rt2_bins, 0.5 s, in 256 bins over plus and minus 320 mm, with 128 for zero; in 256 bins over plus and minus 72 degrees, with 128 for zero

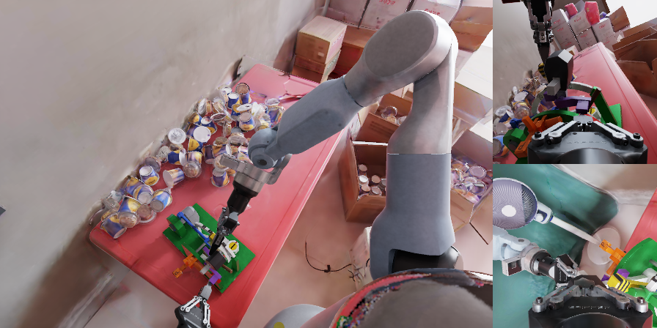R 361 -92 214, 0 82 -57, 50 -50 -71, 0. L 342 -49 120, 25 -93 -26, -87 -10 -48, 0. Camera 149 61 906, 34 -50 -80, -82 -57 0

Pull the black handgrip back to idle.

0 123 129 126 128 128 128 255 130 131 126 128 128 128 255
